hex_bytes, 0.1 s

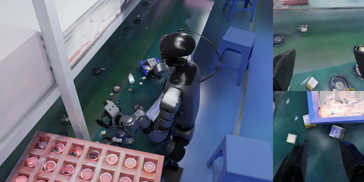R 87 1000 1134, -20 82 54, 94 0 35, 43. L -159 916 770, -76 32 57, 58 -8 81, 80. Camera 1047, 0 70 71, 100 0 0

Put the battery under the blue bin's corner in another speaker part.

80D8428137C67F2843788800800800800800800000
